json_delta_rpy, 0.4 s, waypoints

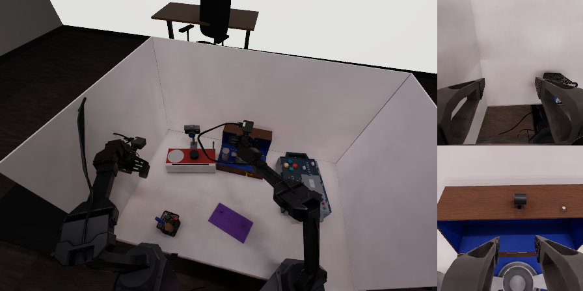R 604 -78 234, 82 -13 -56, -16 -99 0, 38. L 325 390 255, 9 -2 -100, -19 -98 0, 69. Camera -66 26 987, 63 3 -78, 9 -100 3

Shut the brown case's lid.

{"right": {"position": {"x": 35.4, "y": -10.9, "z": -0.2}, "rotation": {"roll": 0.2, "pitch": -2.3, "yaw": 0.6}}, "left": {"position": {"x": 0.1, "y": 0.0, "z": -0.1}, "rotation": {"roll": 0.0, "pitch": -0.1, "yaw": 0.0}}}
